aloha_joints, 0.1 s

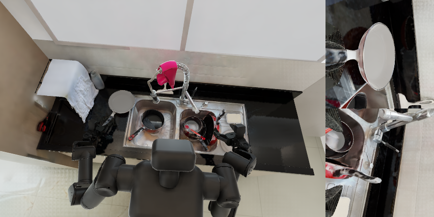R joints 19 -7 -27 -153 16 72 58, 373 -326 195, 77 24 -59, 27 -96 -3, 95. L joints 24 29 23 -94 20 8 -39, 415 428 29, 83 -33 -46, -37 -93 0, 28. Camera -28 30 1258, 41 2 -91, 8 -100 2
[0.421, 0.515, 0.403, -1.636, 0.341, 0.144, -0.677, 0.30, 0.338, -0.124, -0.475, -2.677, 0.284, 1.260, 1.011, 1.00]

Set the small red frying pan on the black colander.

[0.498, 0.511, 0.458, -1.765, 0.369, 0.198, -0.664, 0.00, 0.338, -0.124, -0.475, -2.677, 0.284, 1.260, 1.011, 1.00]
